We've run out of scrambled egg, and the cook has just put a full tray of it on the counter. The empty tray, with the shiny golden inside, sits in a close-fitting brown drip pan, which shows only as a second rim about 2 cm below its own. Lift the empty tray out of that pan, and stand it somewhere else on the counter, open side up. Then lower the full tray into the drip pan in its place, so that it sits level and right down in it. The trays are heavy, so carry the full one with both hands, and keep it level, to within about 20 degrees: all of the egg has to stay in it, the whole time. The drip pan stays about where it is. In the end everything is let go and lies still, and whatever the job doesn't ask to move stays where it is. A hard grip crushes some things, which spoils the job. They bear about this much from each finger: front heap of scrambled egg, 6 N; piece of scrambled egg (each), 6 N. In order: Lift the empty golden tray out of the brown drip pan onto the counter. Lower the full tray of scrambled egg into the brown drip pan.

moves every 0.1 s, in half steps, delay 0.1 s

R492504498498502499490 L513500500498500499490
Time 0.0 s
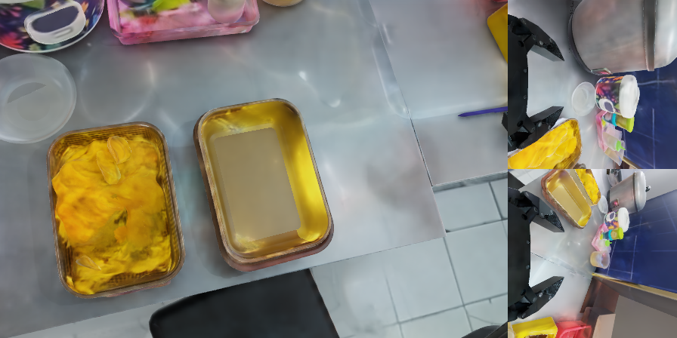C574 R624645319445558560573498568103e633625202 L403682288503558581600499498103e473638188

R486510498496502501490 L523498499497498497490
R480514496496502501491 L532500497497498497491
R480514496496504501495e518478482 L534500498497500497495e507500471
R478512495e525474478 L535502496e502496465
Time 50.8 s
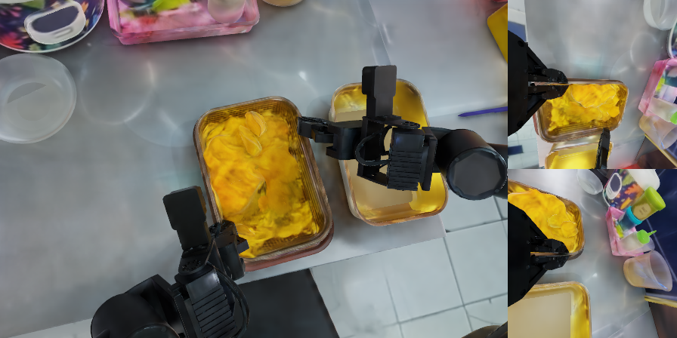C574 R553696320463581546593529523005e652611264 L515696270518588543593470523005e441618187

R499502498498500499515 L499502498499500502515
R503500503501502498506 L499502498499500502506
R503498505
hold
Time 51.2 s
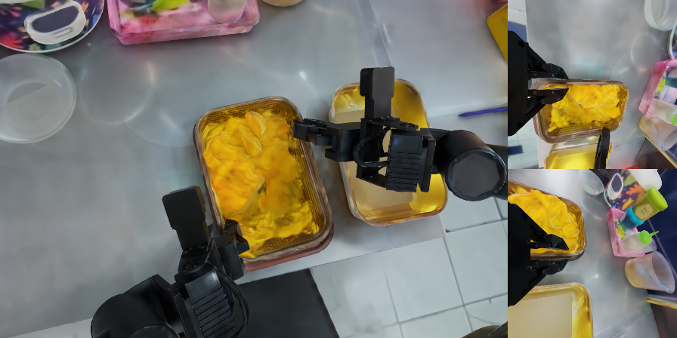C574 R552696319463581546593529523021e652611264 L515697269517589543593471523021e441618187

hold
hold
R513460504 L489462496
R523422507 L477422493
R532398512 L465394500
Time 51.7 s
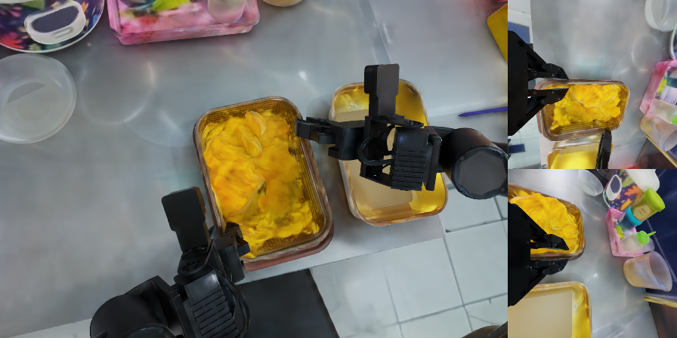C574 R554689320463581545593529522021e655607265 L513690268518589541593471524021e439615186

R533396510 L462392501
R521436506 L474432504
R507476504 L486474506
L496498501
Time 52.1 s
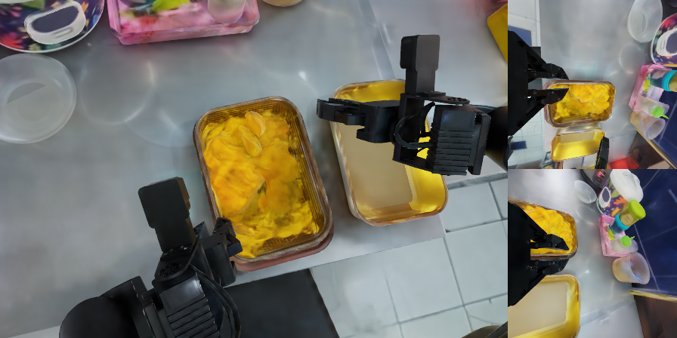C574 R558676321463581546593529523021e661596268 L509677268517589542593471523021e433609185

hold
hold
hold
hold
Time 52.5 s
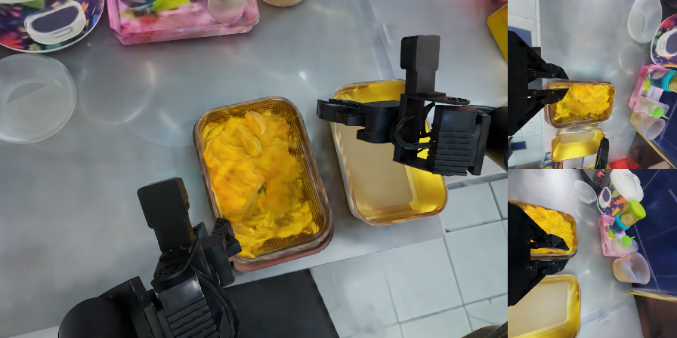C574 R558676321463581546593529523021e661596268 L509677268517589542593471523021e433608185

hold
hold
hold
hold
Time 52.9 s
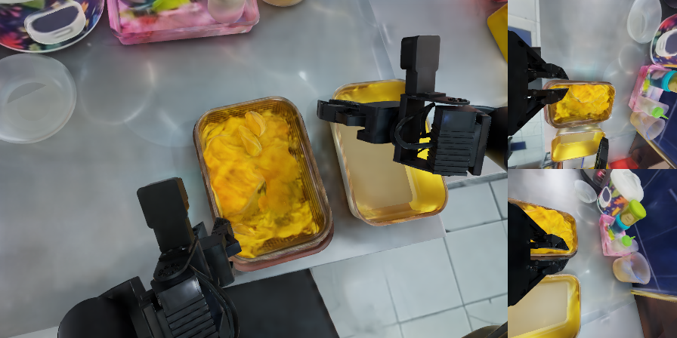C574 R558676321463581546593529523021e661596268 L509677268517589542593471523021e433608185

hold
hold
hold
hold
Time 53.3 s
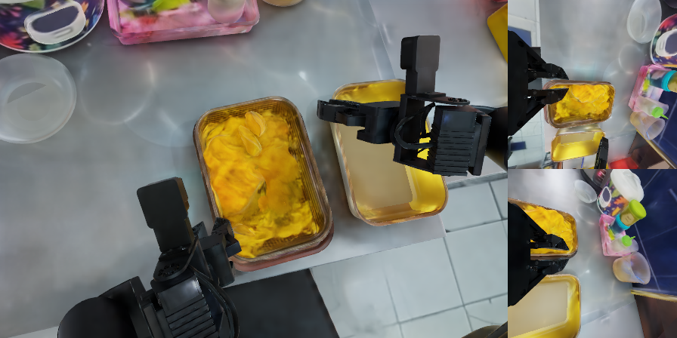C574 R558676321463581546593529523021e661596268 L509677268517589542593471523021e433608185

done
